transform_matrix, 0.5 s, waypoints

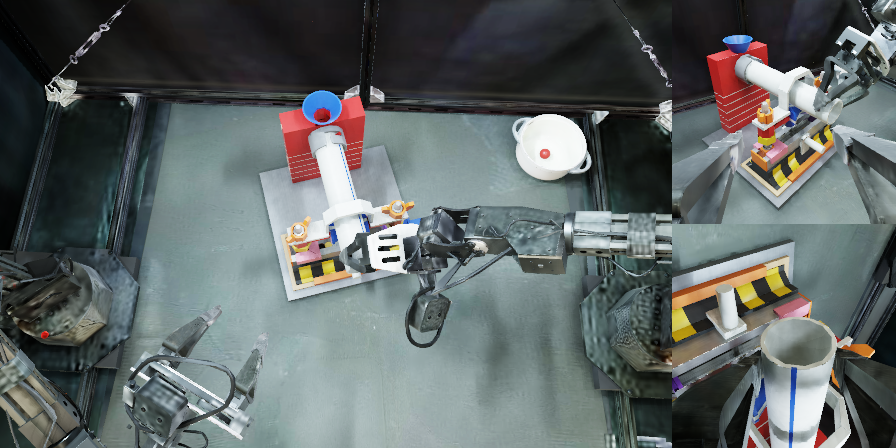R 72 4 150, 4 64 -77, -28 74 61, 43. L -57 152 245, 89 -46 -7, -46 -89 4, 59. Camera -180 24 943, 36 2 -93, 5 -100 0
right matrix: -0.959 -0.280 0.041 0.072 -0.190 0.742 0.643 0.004 -0.211 0.608 -0.765 0.150; gripper: 0.043
left matrix: 0.083 -0.456 0.886 -0.057 0.002 -0.889 -0.458 0.152 0.997 0.040 -0.073 0.245; gripper: 0.059

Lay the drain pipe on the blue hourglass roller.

right matrix: -0.961 -0.273 0.047 0.073 -0.179 0.743 0.644 0.004 -0.211 0.611 -0.763 0.148; gripper: 0.059
left matrix: 0.083 -0.455 0.886 -0.057 0.002 -0.889 -0.457 0.152 0.997 0.040 -0.073 0.245; gripper: 0.060
